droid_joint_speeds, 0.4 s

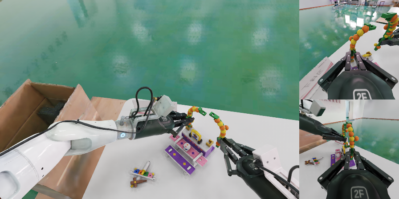R joints 37 -55 -47 71 171 20 133, 530 -44 173, 73 63 -26, 65 -76 -1, 10. L joints -65 56 59 -44 38 39 11, 599 68 159, 59 -68 -42, -76 -65 0, 11. Camera 226 41 719, 59 27 -76, 29 -95 -12

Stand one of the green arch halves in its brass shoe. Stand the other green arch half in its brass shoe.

[0.00, 0.00, 0.00, 0.00, 0.00, 0.00, 0.00, 1.00, 0.01, 0.03, -0.02, 0.07, -0.01, 0.04, 0.05, 1.00]
